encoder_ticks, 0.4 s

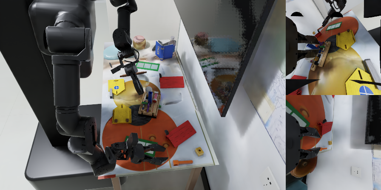R joints 4 -39 63 -52 -51 -59 -17, 354 -349 38, 95 6 -32, 7 -100 2, 48. L joints -69 52 -129 -122 -74 15 -29, 269 43 103, 34 -56 -75, 26 83 -50, 21. Camera 194 -895 1032, 7 70 -71, 100 -9 0
2096,1602,2769,1454,1471,1377,1851,48,1267,2641,583,657,1211,2216,1723,21

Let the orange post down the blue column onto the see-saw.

2096,1623,2748,1498,1431,1355,1881,48,1267,2641,583,657,1211,2216,1723,22
